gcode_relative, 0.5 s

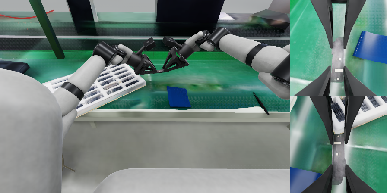R 612 -36 80, -14 69 -71, 98 19 -1, 18. L 601 18 79, 17 -80 -57, -98 -21 0, 18. Base. Camera 64 59 457, 70 0 -72, 0 -100 1

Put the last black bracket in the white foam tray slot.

T1 G91 G1 X-0.3 Y3.2 Z-0.2 A0.0 B-0.1 C0.3 S35.2
T2 G91 G1 X0.7 Y-1.0 Z1.0 A0.0 B0.0 C0.0 S14.1
